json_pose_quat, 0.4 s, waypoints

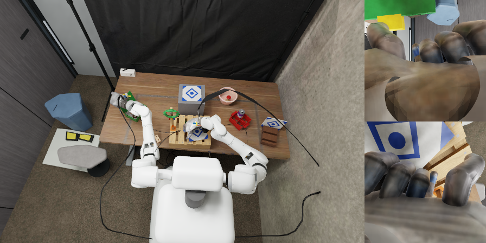R 395 31 133, -46 16 -87, -88 -21 42, 61, tips -53 -134 220, -57 -214 221, -19 -163 136, 2 -167 131, 22 -172 125. L 649 551 191, 51 16 -85, -1 98 18, 56, tips -47 131 216, -49 207 218, -11 152 137, 10 155 132, 31 158 127. Camera -179 42 1379, 48 2 -88, 6 -100 1
{"right": {"position": [0.395, 0.031, 0.133], "rotation": [0.088, 0.741, -0.623, -0.236], "gripper": 0.061, "thumb": [-0.053, -0.134, 0.220], "index": [-0.057, -0.214, 0.221], "middle": [-0.019, -0.163, 0.136], "ring": [0.002, -0.167, 0.131], "little": [0.022, -0.172, 0.125]}, "left": {"position": [0.649, 0.551, 0.191], "rotation": [0.263, 0.018, 0.961, 0.089], "gripper": 0.056, "thumb": [-0.047, 0.131, 0.216], "index": [-0.049, 0.207, 0.218], "middle": [-0.011, 0.152, 0.137], "ring": [0.010, 0.155, 0.132], "little": [0.031, 0.158, 0.127]}}

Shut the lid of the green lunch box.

{"right": {"rotation": [0.087, 0.741, -0.623, -0.236], "gripper": 0.062, "thumb": [-0.053, -0.135, 0.220], "index": [-0.057, -0.213, 0.221]}, "left": {"position": [0.642, 0.535, 0.139], "rotation": [0.259, 0.018, 0.962, 0.082], "gripper": 0.059}}
